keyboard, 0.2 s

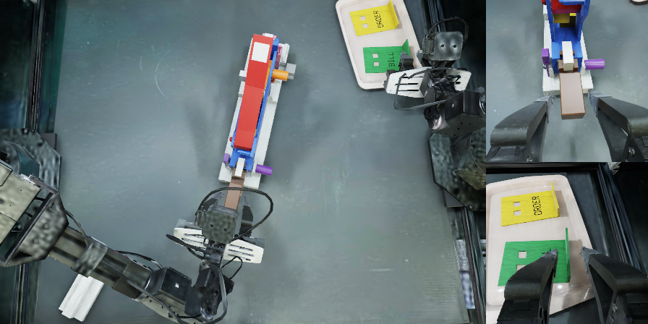R 339 834 434, -2 50 87, 100 0 2, 22. L -25 801 129, 22 47 85, 97 -2 -24, 35. Camera 874, -1 97 24, 100 1 0

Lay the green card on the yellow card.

R> f2 w4 L> a2 r6 s9 x1
